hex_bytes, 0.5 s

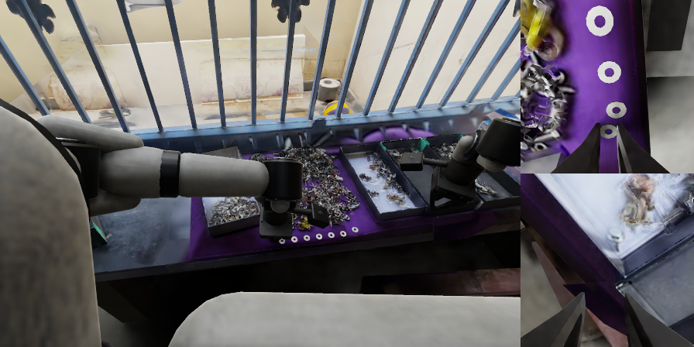R 410 475 365, 0 100 1, 47 -1 88, 32. L 35 537 310, 0 100 0, -4 0 -100, 13. Base. Camera 549, 0 72 69, 100 -1 0

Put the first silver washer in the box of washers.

800800800800800800A617C97A64EA8E38876E4E8F800800800
